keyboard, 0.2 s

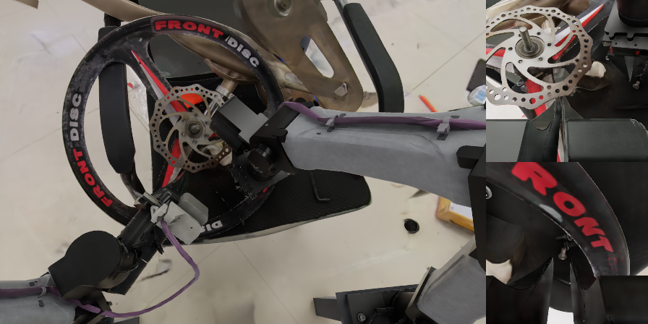R 26 558 213, -1 98 21, 48 19 -86, 17. L -80 461 187, 51 5 86, 73 51 -46, 1. Camera 1044, 4 90 42, 100 -5 0

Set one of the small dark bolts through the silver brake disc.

R> a1 f3 x1
